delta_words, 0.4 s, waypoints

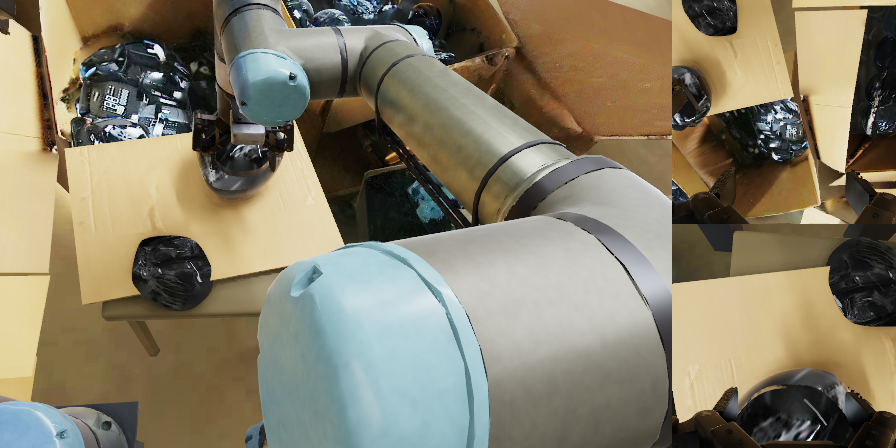R -18 665 438, 2 99 -14, -99 0 -13, 86. L -290 379 379, -2 88 47, -100 1 -6, 87. Camera 1000, 18 87 46, 98 -20 0

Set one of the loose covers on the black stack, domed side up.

R left 2 down 5 away 1 tipaway 0 close 10
